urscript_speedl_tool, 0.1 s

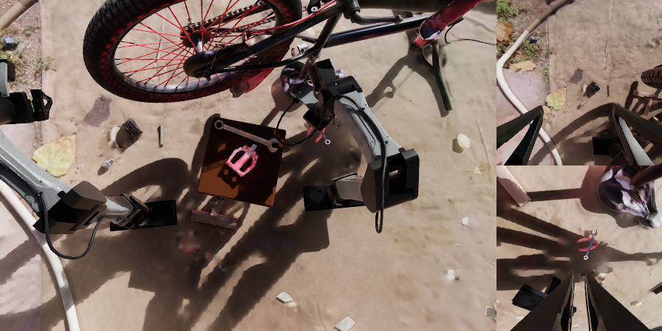R 209 960 303, -1 100 4, 68 -2 73, 18. L -523 734 272, -6 87 49, 100 2 8, 98. Camera 1158, 0 99 16, 100 0 0

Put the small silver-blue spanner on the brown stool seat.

speedl(in_tool([-0.007, 0.046, 0.090, -0.05, 0.03, 0.25]), a=5) # right
rq_move(208) # right
speedl(in_tool([0.000, 0.000, 0.000, 0.00, 0.00, 0.00]), a=5) # left
rq_move(0) # left
